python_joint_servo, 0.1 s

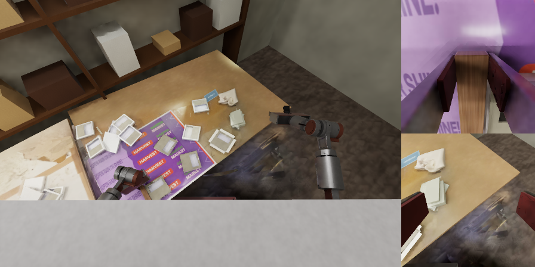R joints 109 -77 -86 -78 16 53 -7, 606 -424 291, 71 -1 -70, -2 -100 -1, 84. L joints -77 -98 103 -78 11 66 -51, 279 355 17, 1 -1 -100, 58 -81 1, 27. Torso joints 364. Base. Camera 66 -1 1057, 48 0 -88, 0 -100 0
right.servo_j([1.907, -1.349, -1.497, -1.353, 0.284, 0.925, -0.125])
right.gripper.move(0.084)
left.servo_j([-1.340, -1.702, 1.799, -1.354, 0.188, 1.153, -0.888])
left.gripper.move(0.027)
torso.move(0.364)
base.move(0.000, 0.000, 0.000)

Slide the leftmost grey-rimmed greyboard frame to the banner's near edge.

left.servo_j([-1.348, -1.687, 1.795, -1.343, 0.172, 1.146, -0.887])
left.gripper.move(0.042)
